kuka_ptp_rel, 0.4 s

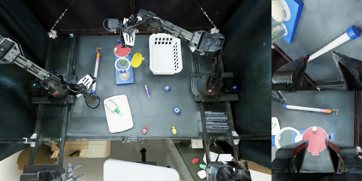R joints -25 23 -30 14 71 -28, 184 62 252, -2 48 -88, 100 5 0, 36. L joints -30 -24 60 42 57 -3, 17 247 103, 44 -35 -82, -48 68 -55, 46. Camera -320 -10 1021, 29 0 -96, -1 -100 0

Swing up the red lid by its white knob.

R: PTP_REL {A1 0.01, A2 0.07, A3 -0.10, A4 -0.05, A5 0.09, A6 0.02}
R: GRIP(36.1)
L: PTP_REL {A1 -0.18, A2 5.02, A3 -2.55, A4 -5.94, A5 1.78, A6 16.40}
L: GRIP(45.8)
